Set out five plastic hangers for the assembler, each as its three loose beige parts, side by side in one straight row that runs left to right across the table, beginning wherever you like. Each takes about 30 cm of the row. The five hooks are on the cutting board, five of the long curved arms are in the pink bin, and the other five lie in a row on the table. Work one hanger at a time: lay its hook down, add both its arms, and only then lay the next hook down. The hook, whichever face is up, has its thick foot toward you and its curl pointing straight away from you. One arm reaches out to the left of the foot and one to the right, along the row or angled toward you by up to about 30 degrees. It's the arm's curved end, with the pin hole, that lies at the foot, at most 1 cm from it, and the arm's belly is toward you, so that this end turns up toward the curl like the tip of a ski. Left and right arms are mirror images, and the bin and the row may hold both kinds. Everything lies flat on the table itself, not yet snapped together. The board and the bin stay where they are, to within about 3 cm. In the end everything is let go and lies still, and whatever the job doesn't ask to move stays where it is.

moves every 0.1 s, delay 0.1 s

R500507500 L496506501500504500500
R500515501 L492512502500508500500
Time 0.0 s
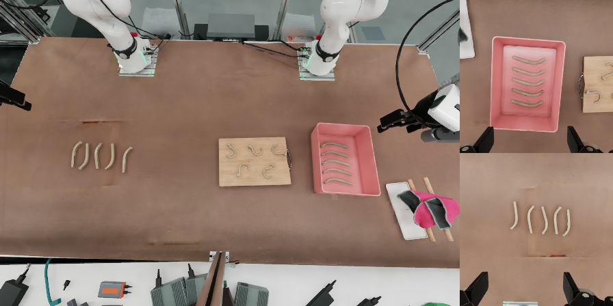C572 R359621318497599511400497498089e367570426 L627641311497600503400497500088e630568428

R500527501499499500500 L485522503500515500500
R500538502498498500500 L479530503499520500500
R500545504498497500460 L475536503498524500460
R501548508498497499460 L473539504498526499460
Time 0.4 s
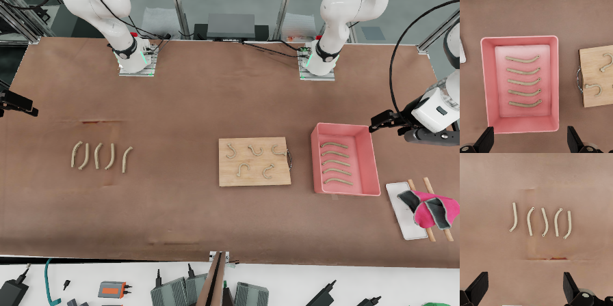C572 R359628316497599511400497498088e367570426 L622647312497600504401497514087e629568428

R501547512498496499460 L473540505498528499460
R501545514497496499463 L475539506498528498472
R501544515497496499477 L476539506498528498488
R501543516496497499488 L477539505497528498495
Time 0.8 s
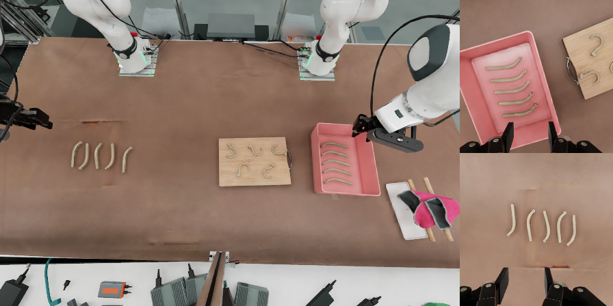C572 R359644316497599511400498495041e367570427 L613659314497600504408496539043e628568428

R501543516496497499500 L477539504497529498500
R501543515496497499500 L477539504497529498500
R501543515497496499500 L476539504498529498500
R501543514497496499500 L476539504498529498500
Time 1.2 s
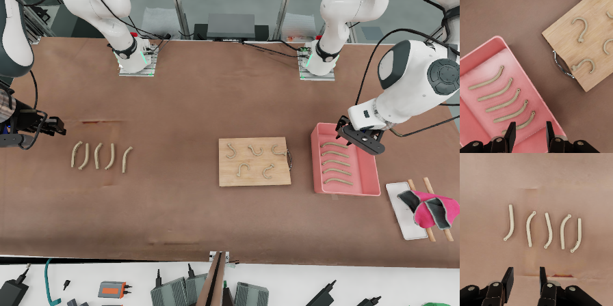C572 R359658317497600509400498493035e367569429 L605671316498600504422496563041e626568427

R501543513497496499500 L476539503498529499500
R500543511497497499500 L476539503498528499500
R500543510497497499500 L476539503498528499500
R500544509497497499500 L475539503497529499500
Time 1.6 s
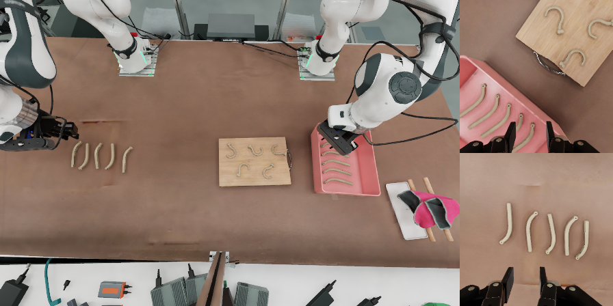C572 R360672319497600508401498490035e367569429 L598683318499600504442496582041e624570424

R500546507497497499500 L475540503497529499500
R500548505497497499500 L474540503497529499500
R499549504497496499500 L474540503498529499500
R499549504497496498500 L474539502498529499500
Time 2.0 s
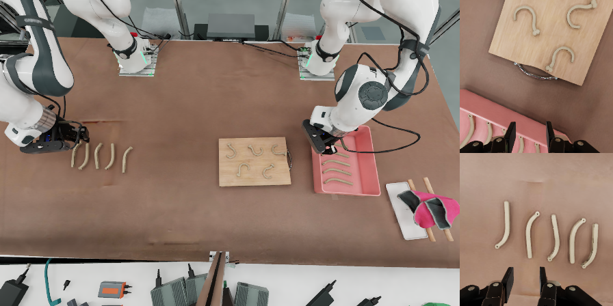C572 R360686321498600505401498488035e367570427 L590695320499600503467497594041e623572419

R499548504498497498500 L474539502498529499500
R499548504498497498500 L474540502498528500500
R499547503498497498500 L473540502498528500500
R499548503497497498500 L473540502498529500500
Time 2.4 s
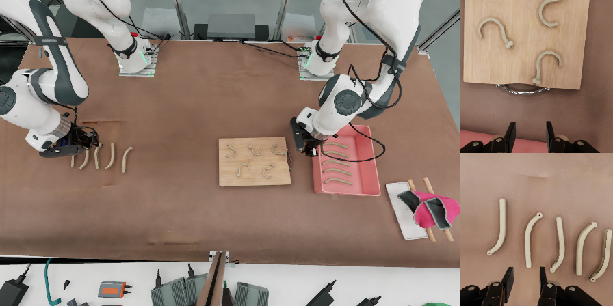C572 R360700322498600504401498485035e367572422 L582707321500600502494498600041e621575413

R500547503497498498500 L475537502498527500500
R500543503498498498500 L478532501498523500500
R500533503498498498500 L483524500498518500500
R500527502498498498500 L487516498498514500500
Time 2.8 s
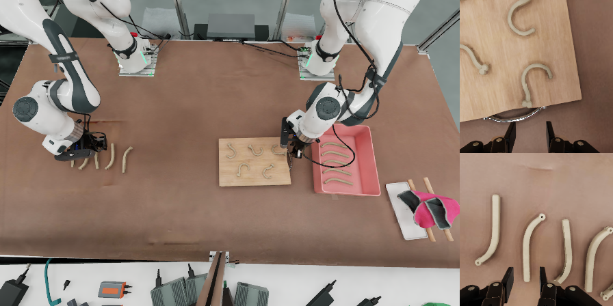C572 R360714323498600503402498482035e367576416 L575718323500600502518498598041e619579407

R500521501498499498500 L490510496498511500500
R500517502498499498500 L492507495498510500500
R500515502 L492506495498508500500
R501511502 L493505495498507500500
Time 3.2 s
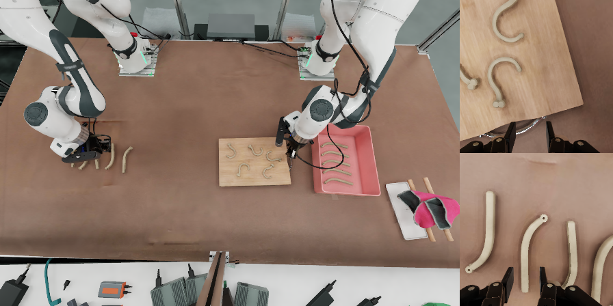C572 R360721323498600502402498481035e367578412 L573722324500600502527498596041e618581405

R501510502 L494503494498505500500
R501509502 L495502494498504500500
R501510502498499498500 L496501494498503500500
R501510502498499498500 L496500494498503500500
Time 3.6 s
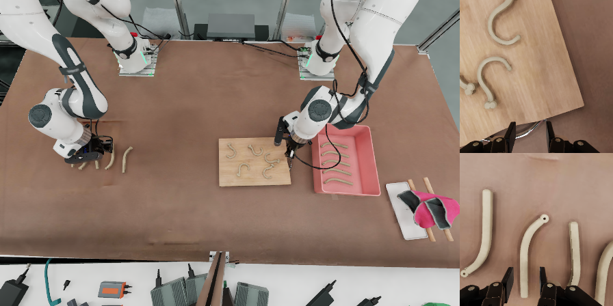C572 R360724323498600502402498481035e367580410 L572723324500600502530498595041e618582404

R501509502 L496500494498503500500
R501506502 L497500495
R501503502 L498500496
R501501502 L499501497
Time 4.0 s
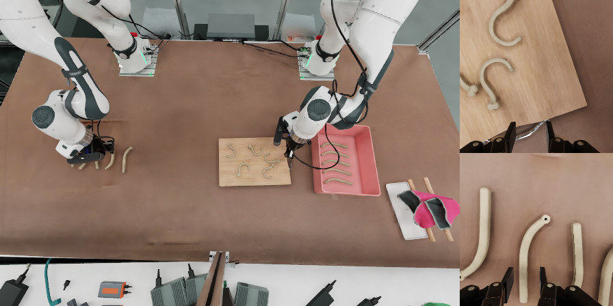C572 R360727323498600501402498480035e366581409 L571723323500600500532500595041e618582404

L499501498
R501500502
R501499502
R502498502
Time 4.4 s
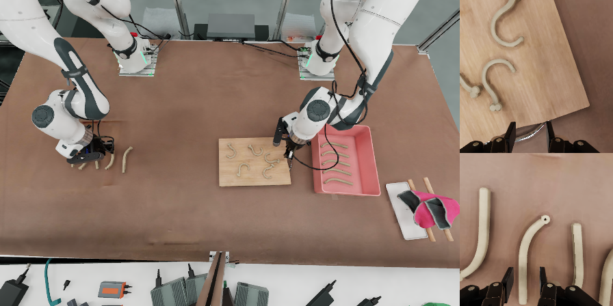C572 R360727323499600500402499480035e366581409 L571723323500600500533500595041e618582404

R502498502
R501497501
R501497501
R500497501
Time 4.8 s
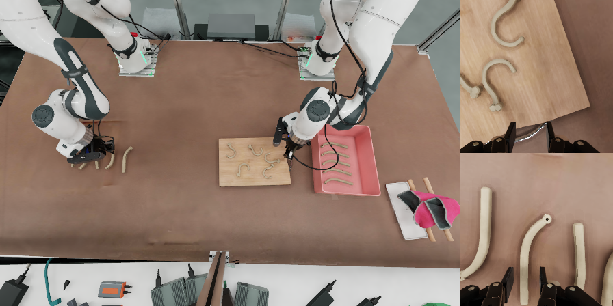C572 R360727323500600500402500480035e366581409 L571723323500600500533500595041e618582404

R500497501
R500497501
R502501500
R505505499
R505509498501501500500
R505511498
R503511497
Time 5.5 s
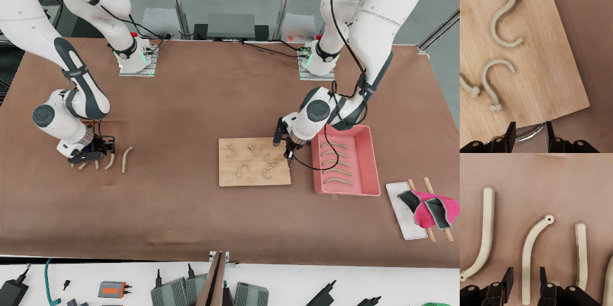C572 R361727323500600500402500480035e366581409 L571723323500600500533500595041e618582404

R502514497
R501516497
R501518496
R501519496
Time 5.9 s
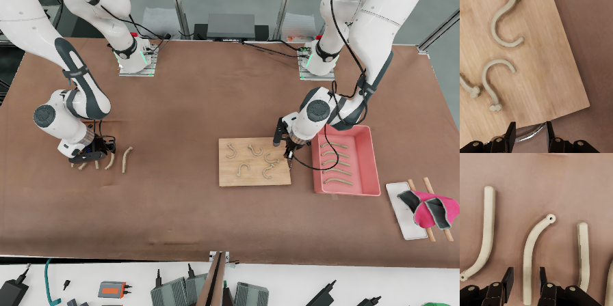C572 R361728324500600500402500480035e366581409 L571723323500600500533500595041e618582404

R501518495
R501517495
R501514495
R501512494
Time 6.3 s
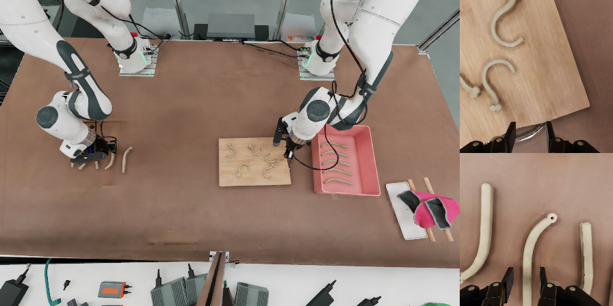C572 R361730324500600500402500480035e366582407 L571723323500600500533500595041e618582404

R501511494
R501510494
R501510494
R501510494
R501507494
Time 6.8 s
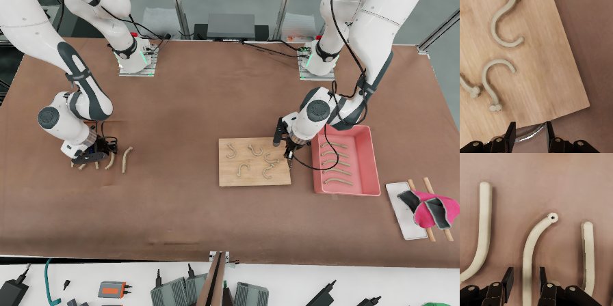C572 R361732324500600500402500480035e366582407 L571723323500600500533500595041e618582404

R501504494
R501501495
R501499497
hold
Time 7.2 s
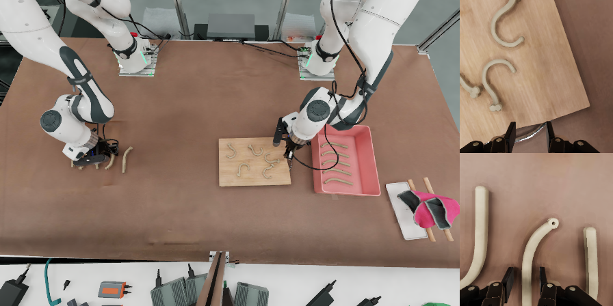C572 R362734322500600500402500481035e366584405 L571723323500600500533500595041e618582404

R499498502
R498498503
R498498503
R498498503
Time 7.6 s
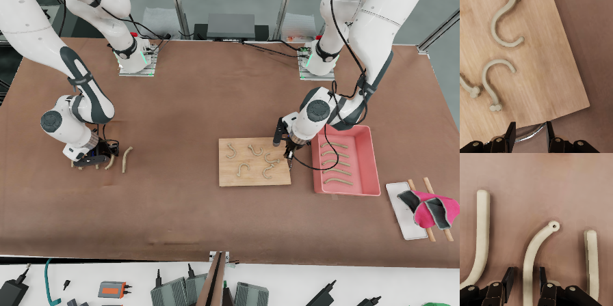C572 R362734322500600500402500481035e366584405 L571723323500600500533500595041e618582404

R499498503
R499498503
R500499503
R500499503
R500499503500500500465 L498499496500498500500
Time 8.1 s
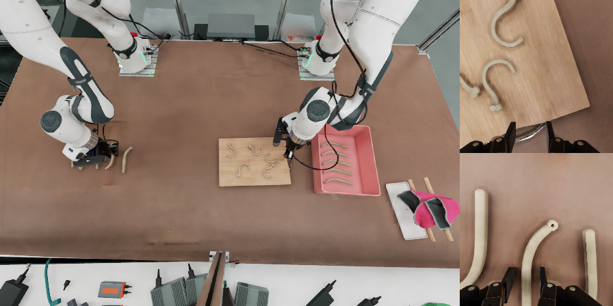C572 R362734322500600500402500481035e366584405 L571723323500600500533500595041e618582404

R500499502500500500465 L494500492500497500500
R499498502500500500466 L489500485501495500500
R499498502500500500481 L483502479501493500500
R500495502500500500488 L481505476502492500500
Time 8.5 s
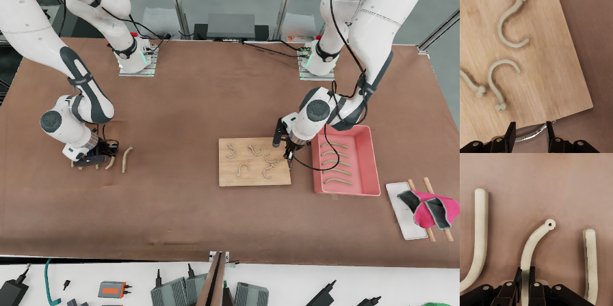C572 R362734322500600501402500481012e366584405 L570722321500600499530501595041e617583403

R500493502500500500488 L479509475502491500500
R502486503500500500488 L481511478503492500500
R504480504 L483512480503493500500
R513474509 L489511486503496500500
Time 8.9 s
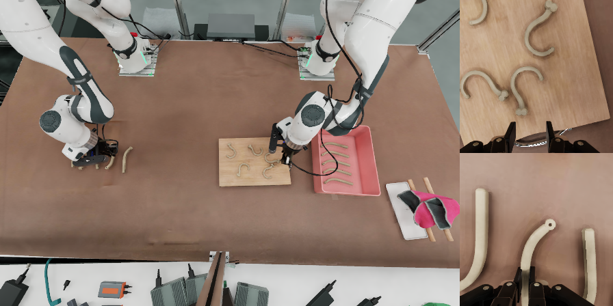C572 R362733322500600501402500481012e367583405 L565721315500600498524502597041e615585401

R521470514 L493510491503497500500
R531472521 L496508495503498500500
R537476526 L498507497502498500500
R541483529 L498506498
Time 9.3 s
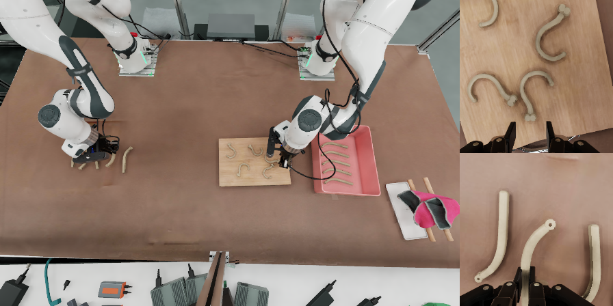C572 R367726324500600501402500481012e368580410 L563722313500600498522502598041e614588399

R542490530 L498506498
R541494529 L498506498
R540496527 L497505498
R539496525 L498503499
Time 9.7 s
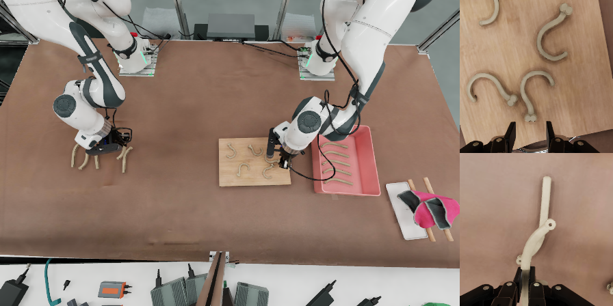C572 R380723333500600503402501481012e372576416 L563723313500600499521500598041e614588398

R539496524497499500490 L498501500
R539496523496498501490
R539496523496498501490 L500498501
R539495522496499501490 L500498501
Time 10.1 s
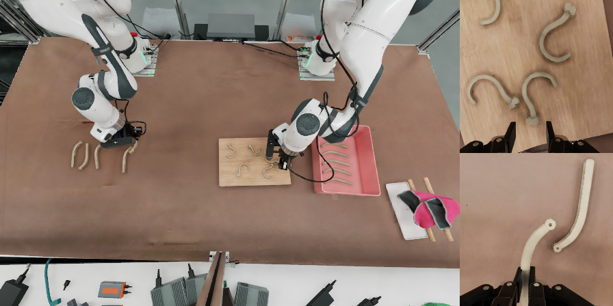C572 R393723340501600503402501481012e375574419 L562724312500600500520500598041e613590397

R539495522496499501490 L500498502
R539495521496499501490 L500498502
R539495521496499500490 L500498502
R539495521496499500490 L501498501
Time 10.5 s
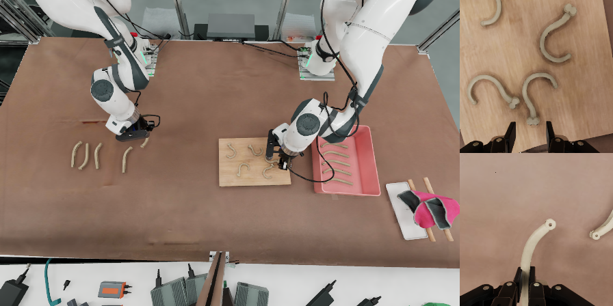C572 R406723348500600503402501481012e379573422 L562724312500600500520500598041e613590397

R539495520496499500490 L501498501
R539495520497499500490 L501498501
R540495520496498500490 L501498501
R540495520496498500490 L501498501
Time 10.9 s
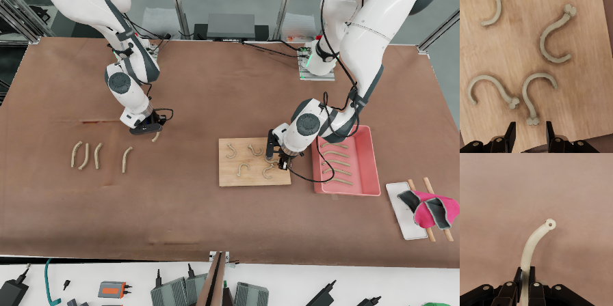C572 R418723355500600504402501481012e382572425 L562724312500600500520500598041e613590397

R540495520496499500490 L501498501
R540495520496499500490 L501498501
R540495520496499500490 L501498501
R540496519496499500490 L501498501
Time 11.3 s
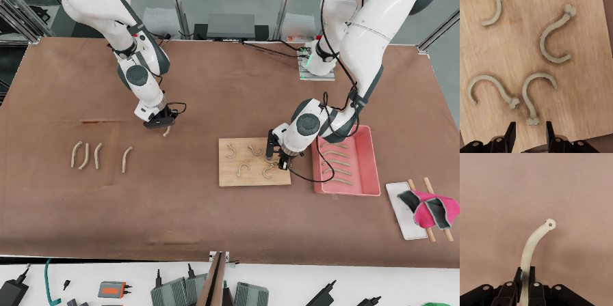C572 R430723362500600503402501481012e385572426 L562724312500600500520500598041e613590397

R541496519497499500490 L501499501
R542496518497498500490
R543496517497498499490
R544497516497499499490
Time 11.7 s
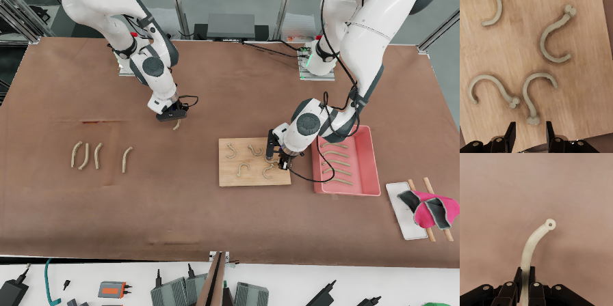C572 R442723370499600503402500481012e388572428 L562724312500600500520500598041e613589397

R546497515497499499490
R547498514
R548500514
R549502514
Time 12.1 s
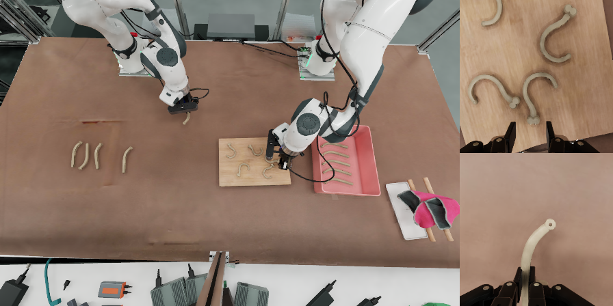C572 R454721377500600501402500481012e391572430 L562724312500600500520500598041e613589397

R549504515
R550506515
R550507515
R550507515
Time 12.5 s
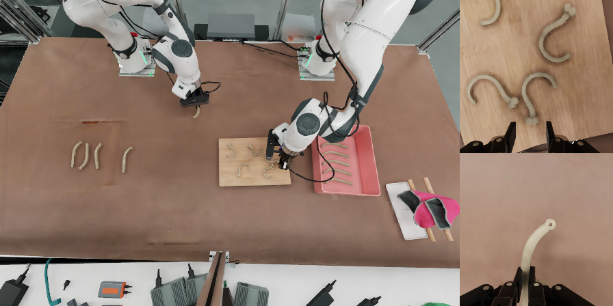C572 R466721384501600500402501480012e395573431 L562724312500600500520500598041e613589397

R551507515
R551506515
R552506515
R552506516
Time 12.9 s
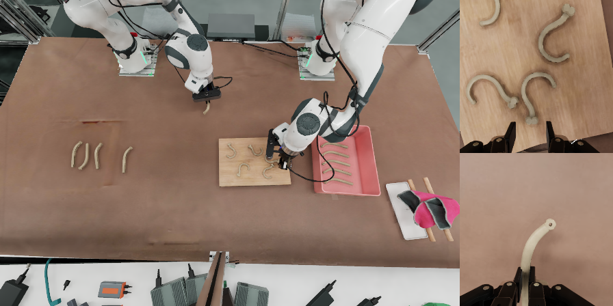C572 R478721391500600501402501480012e400575430 L562724312500600500520500598041e613589397

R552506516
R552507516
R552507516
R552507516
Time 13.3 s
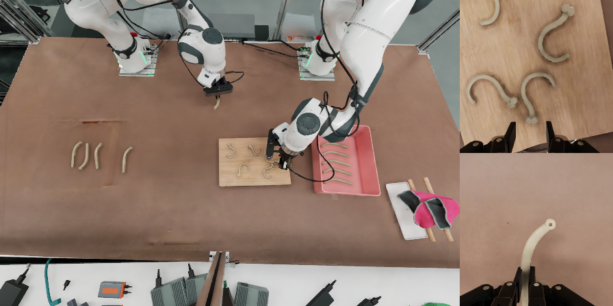C572 R490720397500600501402500480012e406578430 L562724312500600500520500598041e613589397

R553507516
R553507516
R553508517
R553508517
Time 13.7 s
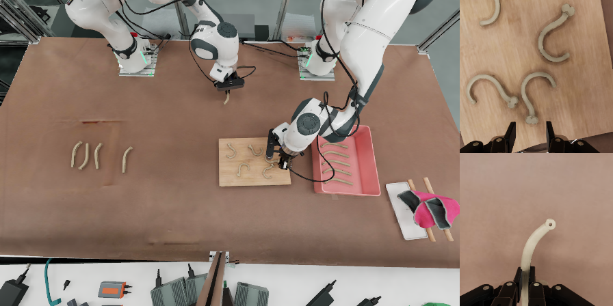C572 R503720404500600501402500480012e412582431 L563724312500600500520500598041e613589397

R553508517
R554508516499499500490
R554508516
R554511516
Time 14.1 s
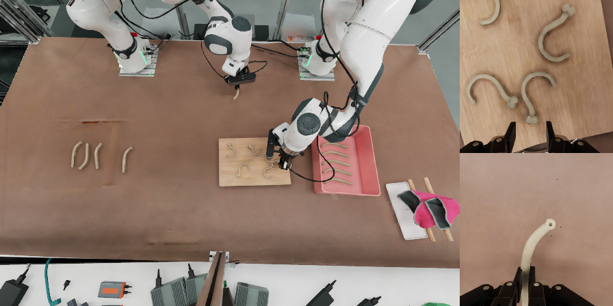C572 R515720411500600501402500479012e419587431 L563724312500600500520500598041e613589397

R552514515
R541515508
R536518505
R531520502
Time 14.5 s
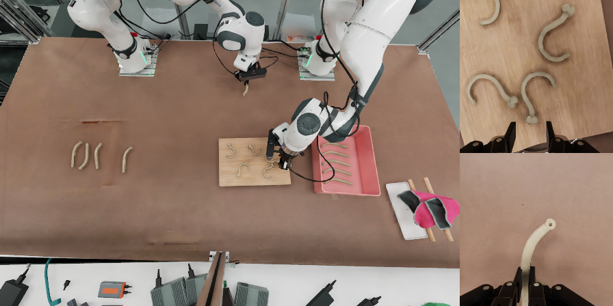C572 R527721418500600501402500479012e425593432 L563724312500600500520500598041e613589397

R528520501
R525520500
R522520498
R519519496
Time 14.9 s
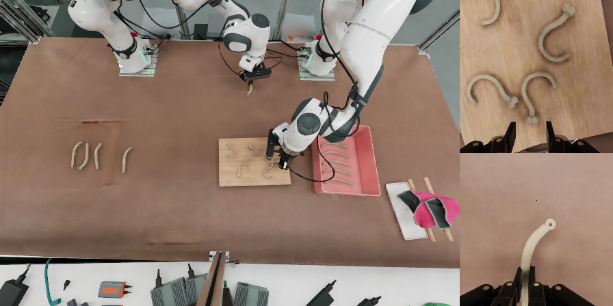C572 R532725421500600501402500479012e430597432 L563724312500600500520500598041e613589397

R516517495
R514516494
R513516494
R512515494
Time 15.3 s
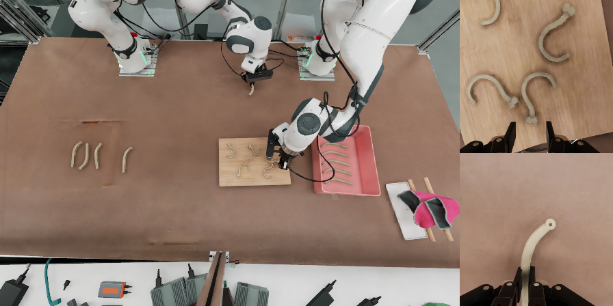C572 R534728422500600501402500479012e432600432 L563724312500600500520500598041e613589397

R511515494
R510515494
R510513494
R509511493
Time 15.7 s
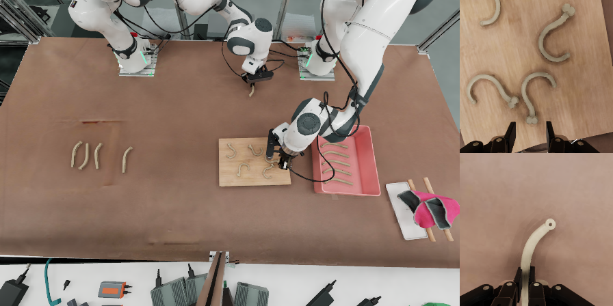C572 R535730422499600501402500479012e433602432 L563724312500600500520500598041e613589397

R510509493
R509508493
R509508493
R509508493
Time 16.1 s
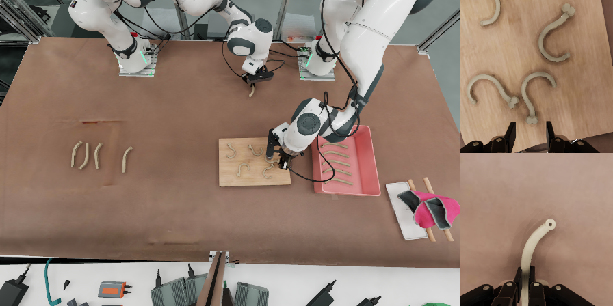C572 R535730422499600501402500479012e433603432 L563724312500600500520500598041e613589397

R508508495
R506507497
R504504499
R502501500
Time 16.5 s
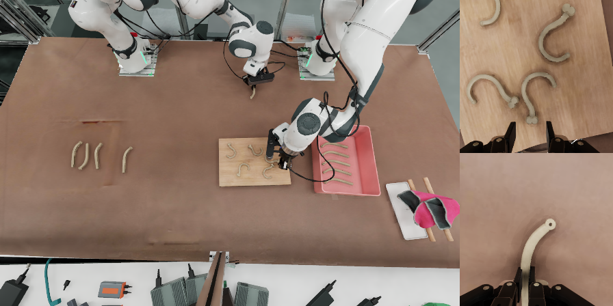C572 R537732420500600500402500479012e434605432 L563724312500600500520500598041e613589397

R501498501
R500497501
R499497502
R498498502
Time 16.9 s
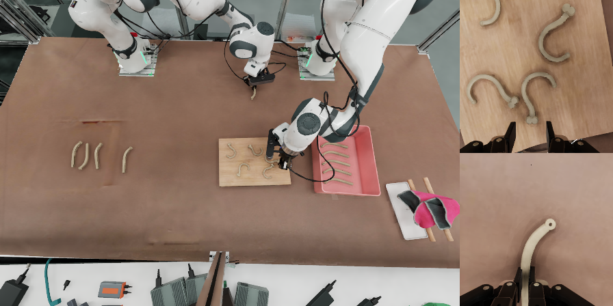C572 R538733420500600500402500479012e435606432 L563724312500600500520500598041e613589397

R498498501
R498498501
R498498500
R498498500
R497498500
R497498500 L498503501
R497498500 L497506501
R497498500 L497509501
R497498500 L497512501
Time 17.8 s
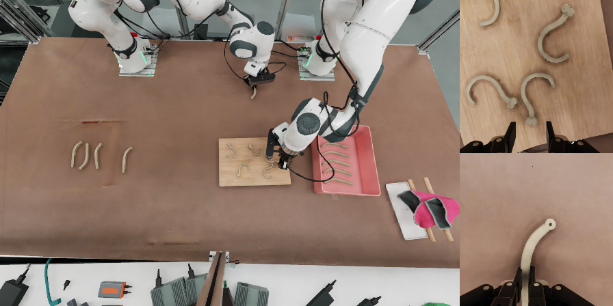C572 R538733420500600500402500479012e435606432 L562724313500600500520500598041e613589397

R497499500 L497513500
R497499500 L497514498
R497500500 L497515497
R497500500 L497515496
